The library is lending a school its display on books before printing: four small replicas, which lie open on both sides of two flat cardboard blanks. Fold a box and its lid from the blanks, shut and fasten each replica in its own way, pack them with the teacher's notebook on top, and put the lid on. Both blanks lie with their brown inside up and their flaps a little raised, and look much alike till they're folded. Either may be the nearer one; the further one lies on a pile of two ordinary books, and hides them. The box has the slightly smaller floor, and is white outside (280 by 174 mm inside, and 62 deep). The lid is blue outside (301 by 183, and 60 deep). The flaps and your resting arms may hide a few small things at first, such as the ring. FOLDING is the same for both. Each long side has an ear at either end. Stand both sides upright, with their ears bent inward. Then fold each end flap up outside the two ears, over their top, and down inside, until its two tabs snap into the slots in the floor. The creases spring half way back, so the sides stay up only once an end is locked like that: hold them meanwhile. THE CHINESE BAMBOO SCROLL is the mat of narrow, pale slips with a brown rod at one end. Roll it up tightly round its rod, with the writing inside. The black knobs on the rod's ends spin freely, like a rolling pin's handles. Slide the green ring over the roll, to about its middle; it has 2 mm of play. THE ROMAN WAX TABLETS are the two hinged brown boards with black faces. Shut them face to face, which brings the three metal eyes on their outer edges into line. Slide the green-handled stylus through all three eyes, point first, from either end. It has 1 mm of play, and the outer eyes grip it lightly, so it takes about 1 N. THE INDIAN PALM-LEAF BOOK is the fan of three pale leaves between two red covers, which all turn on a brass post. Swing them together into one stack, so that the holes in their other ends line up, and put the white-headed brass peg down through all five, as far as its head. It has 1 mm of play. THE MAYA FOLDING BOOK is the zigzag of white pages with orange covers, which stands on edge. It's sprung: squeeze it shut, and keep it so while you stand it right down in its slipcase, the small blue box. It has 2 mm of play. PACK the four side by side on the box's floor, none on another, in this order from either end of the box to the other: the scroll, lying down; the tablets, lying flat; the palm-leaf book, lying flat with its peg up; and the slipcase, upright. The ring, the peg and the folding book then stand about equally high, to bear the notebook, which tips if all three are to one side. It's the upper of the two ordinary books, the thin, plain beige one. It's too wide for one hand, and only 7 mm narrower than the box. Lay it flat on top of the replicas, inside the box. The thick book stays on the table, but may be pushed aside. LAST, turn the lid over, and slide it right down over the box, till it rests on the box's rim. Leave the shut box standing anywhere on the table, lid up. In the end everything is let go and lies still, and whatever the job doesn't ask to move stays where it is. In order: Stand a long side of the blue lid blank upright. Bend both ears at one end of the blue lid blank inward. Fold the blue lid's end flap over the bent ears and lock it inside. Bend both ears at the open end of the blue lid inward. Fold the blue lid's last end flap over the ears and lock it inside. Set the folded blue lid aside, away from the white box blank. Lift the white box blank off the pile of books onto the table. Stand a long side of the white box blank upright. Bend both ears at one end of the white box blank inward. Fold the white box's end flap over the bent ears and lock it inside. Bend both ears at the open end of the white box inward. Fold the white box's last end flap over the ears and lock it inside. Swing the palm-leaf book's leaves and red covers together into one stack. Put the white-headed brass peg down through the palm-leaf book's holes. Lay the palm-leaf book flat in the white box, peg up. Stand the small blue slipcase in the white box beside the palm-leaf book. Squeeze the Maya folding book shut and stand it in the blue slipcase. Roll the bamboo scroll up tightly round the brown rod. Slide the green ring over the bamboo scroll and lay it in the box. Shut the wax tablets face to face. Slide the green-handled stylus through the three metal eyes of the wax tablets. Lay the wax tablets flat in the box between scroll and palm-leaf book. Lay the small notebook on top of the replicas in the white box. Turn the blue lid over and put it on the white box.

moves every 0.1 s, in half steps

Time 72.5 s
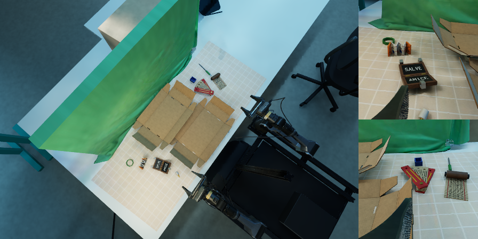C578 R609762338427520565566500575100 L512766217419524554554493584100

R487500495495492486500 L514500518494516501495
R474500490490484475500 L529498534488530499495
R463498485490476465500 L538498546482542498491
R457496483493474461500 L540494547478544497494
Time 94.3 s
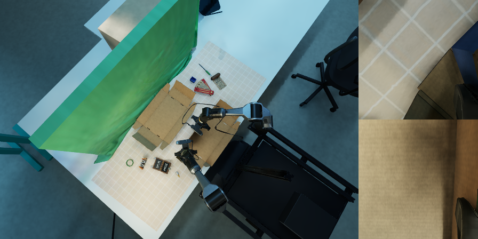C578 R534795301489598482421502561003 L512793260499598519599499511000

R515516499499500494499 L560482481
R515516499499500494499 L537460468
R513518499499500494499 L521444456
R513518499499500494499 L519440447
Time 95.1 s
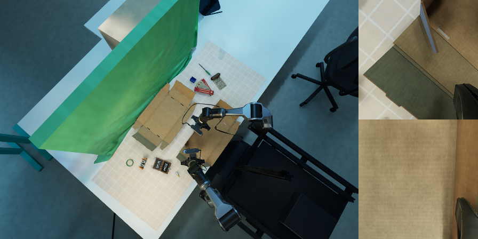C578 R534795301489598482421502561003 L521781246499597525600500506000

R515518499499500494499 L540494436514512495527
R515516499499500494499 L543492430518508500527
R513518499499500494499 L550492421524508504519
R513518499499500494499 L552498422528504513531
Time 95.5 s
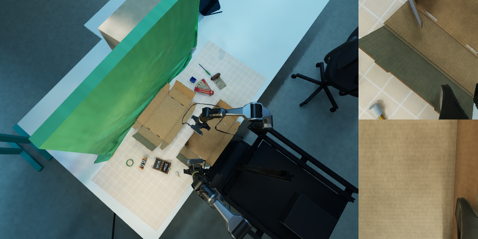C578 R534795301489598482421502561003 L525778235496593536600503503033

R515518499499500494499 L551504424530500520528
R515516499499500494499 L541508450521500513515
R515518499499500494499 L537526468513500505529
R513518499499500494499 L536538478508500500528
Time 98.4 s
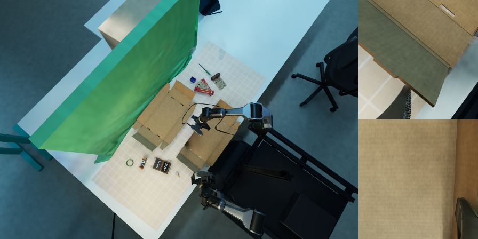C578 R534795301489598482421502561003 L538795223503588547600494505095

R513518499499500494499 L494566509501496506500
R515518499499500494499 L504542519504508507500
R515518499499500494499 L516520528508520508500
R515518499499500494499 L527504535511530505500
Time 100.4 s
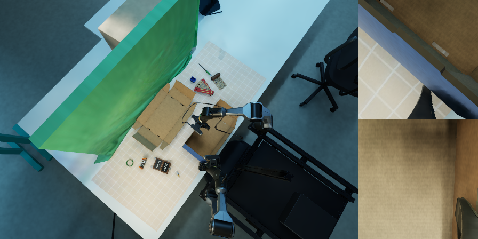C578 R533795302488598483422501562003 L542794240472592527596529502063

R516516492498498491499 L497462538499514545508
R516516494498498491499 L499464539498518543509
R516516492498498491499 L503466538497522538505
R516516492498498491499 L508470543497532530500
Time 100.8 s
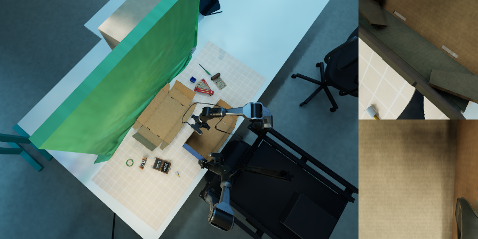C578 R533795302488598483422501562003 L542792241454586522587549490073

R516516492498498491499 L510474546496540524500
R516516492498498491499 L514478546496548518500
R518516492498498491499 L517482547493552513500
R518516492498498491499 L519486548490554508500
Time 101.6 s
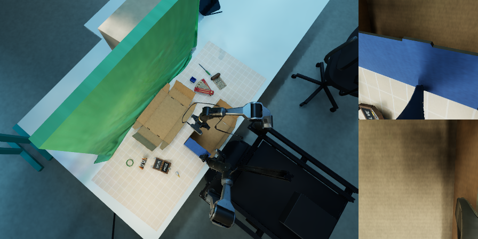C578 R533795302487598483422501563003 L542791245455587522567549444074

R519516490498498491499 L528508521479546487507
R519516490498498491499 L523508516481548491508
R519516490498498491499 L519508515482552496505
R519516490498498491499 L516508512484554498506
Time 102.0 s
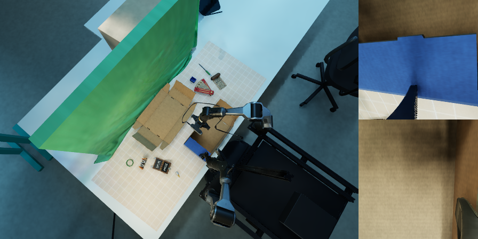C578 R533795302487598483422501563003 L542791245460590517553538424085

R519516490498498491499 L514510510485554501500
R519516490498498491499 L511510507487554503500
R519516490498498491499 L507510506488554505500
R519516490498498491499 L501512502489556510500
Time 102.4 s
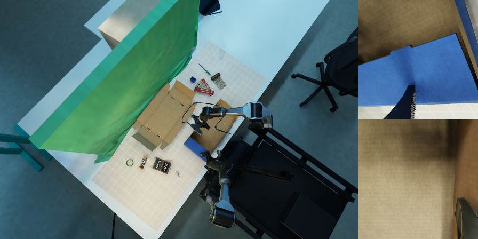C578 R533795302487598483422501563003 L541791245461590520532533411087

R519516490498498491499 L499514498489556512500
R519516490498498491499 L496512501487554511500
R517516490498498491499 L493512502485554511500
R519516490498498491499 L492512506483554510488
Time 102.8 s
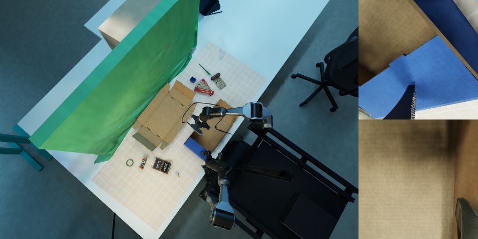C578 R533795302487598483422501563003 L539791246460589524509530405088

R519516490498498491499 L492514508481554512488
R519516490498498491499 L492514506478554513487
R519516490498498491499 L491514502478552513493
R517516490498498491499 L493520502476552513484
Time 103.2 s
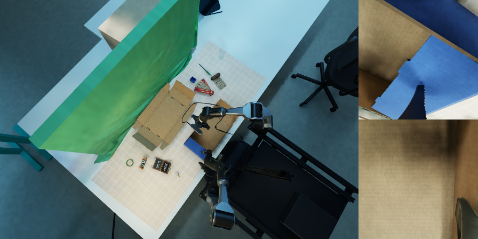C578 R533795302487598483422501563003 L537790250461587529479522405068

R519516490498498491499 L495526503476554513487
R519516490498498491499 L496528499474554514485
R519516490498498491499 L497532495474552514491
R519516490498498491499 L496536489472548514488
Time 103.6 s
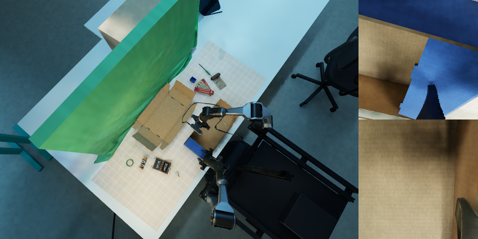C578 R533795302487598483422501563003 L536789253462586535454515413049

R519516490498498491499 L497540485472546512492
R519516490498498491499 L495544476475532510480
R517516490498498491499 L495550470476520507482
R517516488498496491499 L496554466478516505469
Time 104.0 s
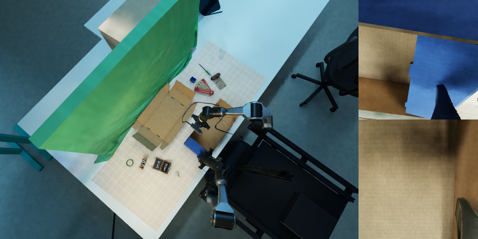C578 R533795303487598483422501563003 L534788254462585536447511416032

R517516490498498491499 L498566458474518504477
R517516488498498491499 L504558468477518503484
R518516486498498491499 L513566462475520500493
R518516486498498491499 L515556471480518497485
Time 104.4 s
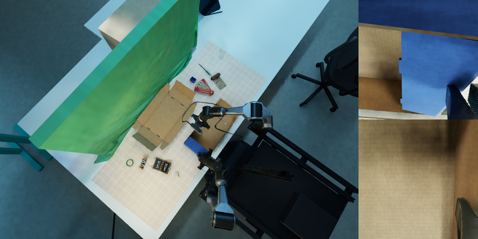C578 R533795303487598483422501563003 L533787253459584536443507418010

R518516486498496491499 L515556471481514495485
R518516486498496491499 L500500500500500500495
R518516486498496491499 L500500500500500500500
R518516486498498491499 L501506496
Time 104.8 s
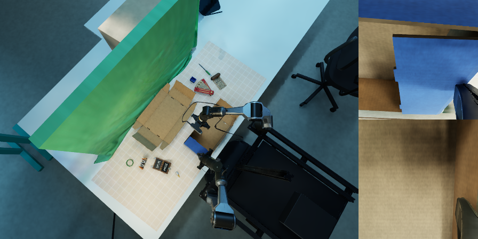C578 R533795303487598483422501563003 L532787254459584536442506419000

R518516486498498491499 L503510495
R518516486498496491499 L507508496503504486514
R518516486498496491499 L513504499510510474511
R518516486498498491499 L518502500515514464520
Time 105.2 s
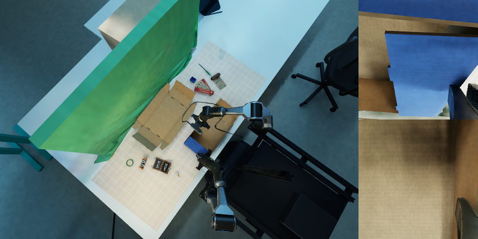C578 R533795303487598483422501563003 L531787253464586537442510419014

R518516486498496491499 L527498508520518460512
R518516486498496491499 L524502504522508468522
R518516486498498491499 L515506499524494477517
R518516486498498491499 L508508492522482485520
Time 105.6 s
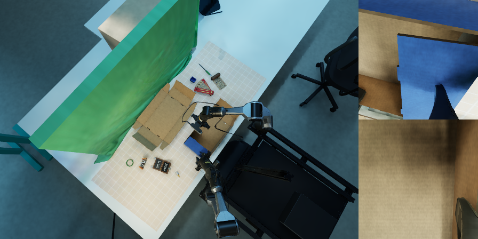C578 R533795303487598483422501563003 L534788252480587546445529421040

R518516486498496491499 L502508490521478489512
R518516486498496491499 L504508491522472487513
R518516486498498491499 L506508491524468487508
R518516486498498491499 L509508490526464488514
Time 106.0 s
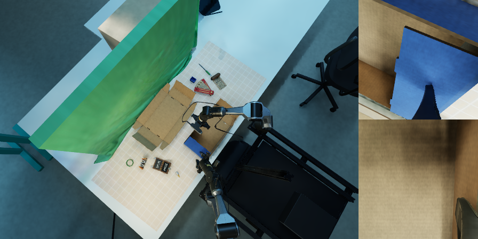C578 R533795303487598483422501563003 L534790250477583551462541417058

R518516486498496491499 L511508488526462488511
R518516486498498491499 L513506489517458488512
R518516486498496491499 L514502491509456490507
R518516486498496491499 L515500489496454489511
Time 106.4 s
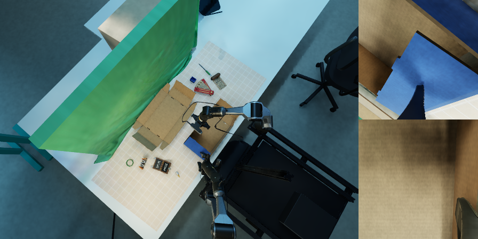C578 R533795303487598483422501563003 L536791248469580552484549414074

R518516486498496491499 L516496492490454489508
R518516486498496491499 L518496492489454487512
R518516486498498491499 L522496493490452483508
R518516486498498491499 L523496497494452480500
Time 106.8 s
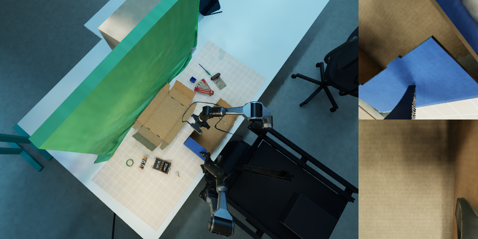C578 R533795303487598483422501563003 L538791246463585539506544410087

R518516486498496491499 L524496504501452480500
R518516486498496491499 L523498506505454479500
R518516486498498491499 L525498508507454479500
R518516486498498491499 L524498510509454478500
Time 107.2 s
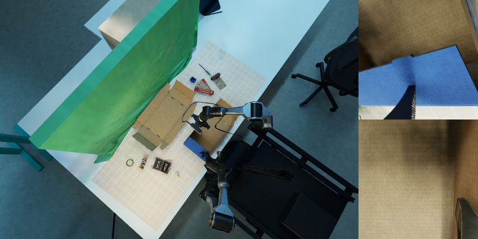C578 R533795303487598483422501563003 L541791247464589528537541417087

R518516486498496491499 L524498512511454478500
R518516486498496491499 L521498515513454480500
R518516486498498491499 L520498519517456481500
R518516486498498491499 L515498516513470489500
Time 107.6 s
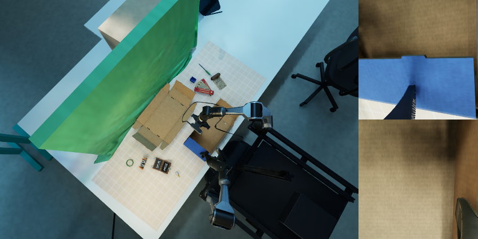C578 R533795303487598483422501563003 L544791248466591524560541431087

R518516486498496491499 L508496518518474494492
R518516486498496491499 L505494524521476499492
R518516486498496491499 L500492527528480511486
R518516486498498491499 L496490526534486521490
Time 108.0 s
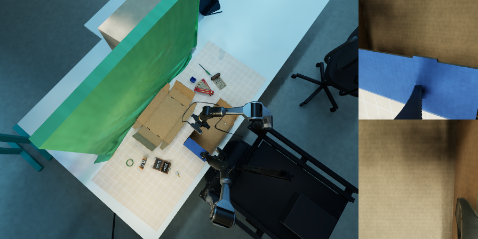C578 R533795303487598483422501563003 L544791249463589527569545443076

R518516486498498491499 L497492520526494519495
R518516486498498491499 L498492516518498510500
R518516486498496491499 L501492513509500504500
R518516486498496491499 L502494509
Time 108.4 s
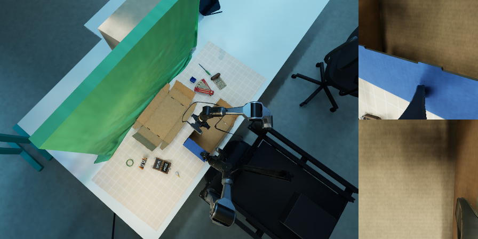C578 R533795303487598483422501563003 L543791251455583533566556450071

R518516486498498491499 L502494509
R518516486498498491499 L504494509
R518516486498496491499 L504494509
R518516486498496491499 L502496509
